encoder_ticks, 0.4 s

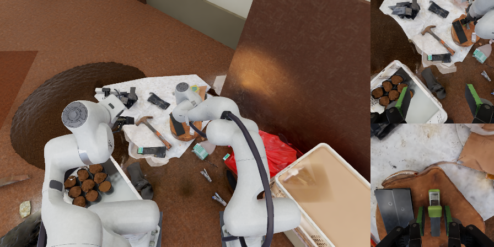R joints 7 72 22 -66 -36 140 21, 718 34 88, 15 0 -99, 33 -94 5, 34. L joints 4 -62 6 -159 0 126 10, 353 286 590, 48 -2 -88, -2 -100 1, 88. Camera -130 7 1369, 52 1 -86, -1 -100 -2
2123,2867,2293,1292,1633,3636,2288,34,2099,1346,2112,234,2046,3477,2162,88

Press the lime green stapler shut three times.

2110,2810,2312,1260,1650,3600,2279,34,2099,1346,2112,234,2046,3477,2162,88
